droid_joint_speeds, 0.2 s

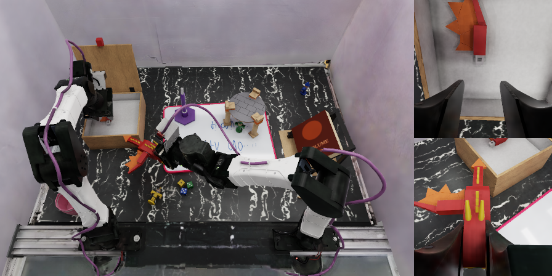R joints 66 99 59 26 7 0, 234 157 178, 51 82 -26, 85 -52 3, 20. L joints 10 105 83 -43 1 5, 404 376 112, 43 4 -90, 9 -100 0, 46. Camera -168 12 930, 51 -1 -86, 0 -100 1

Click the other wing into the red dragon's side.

[0.00, 0.07, -0.07, 0.16, -0.02, -0.02, 1.00, 0.01, 0.03, -0.02, 0.09, 0.01, 0.03, 0.48]
